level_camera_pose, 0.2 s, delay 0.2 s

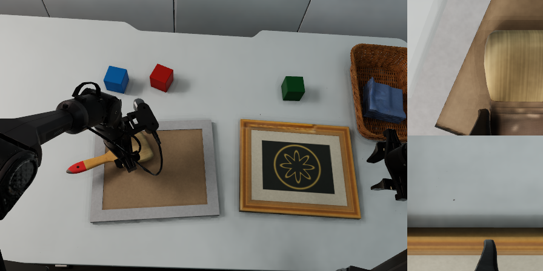R 464 787 270, -16 99 0, -5 -1 -100, 63. L -147 807 325, 4 100 0, 47 -2 -88, 74. Camera 852, 5 91 42, 100 -6 0
R616697318484599500495499400063 L463702331504600500547498412074

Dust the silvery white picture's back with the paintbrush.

L439702331505600503548500412033
